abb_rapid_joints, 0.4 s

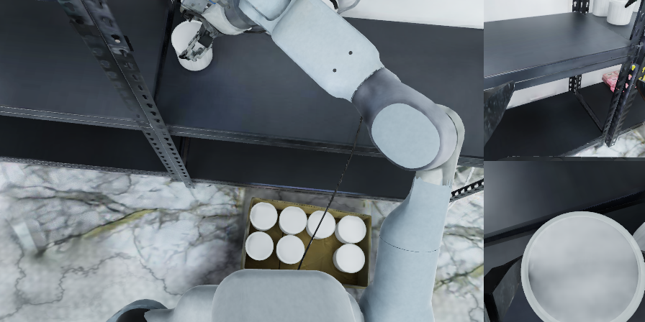R joints -120 -89 81 55 106 -35 -41, 637 173 64, 20 57 -79, 94 -33 0, 96. L joints 122 -40 -120 -89 -54 26 80, 294 575 100, 84 -48 -26, -48 -87 3, 101. Camera 93 42 887, 29 0 -96, 1 -100 0
T_ROB_R: MoveAbsJ [-119.8,-89.0,80.6,54.8,106.2,-35.3,-40.8], vmax, fine, tool0;
T_ROB_R: g_MoveTo 96.1;
T_ROB_L: MoveAbsJ [122.2,-40.3,-120.1,-88.6,-53.6,26.0,80.5], vmax, fine, tool0;
T_ROB_L: g_MoveTo 101.4;

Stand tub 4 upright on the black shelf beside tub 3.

T_ROB_R: MoveAbsJ [-119.3,-89.2,80.6,54.1,106.1,-36.0,-41.7], vmax, fine, tool0;
T_ROB_R: g_MoveTo 101.4;
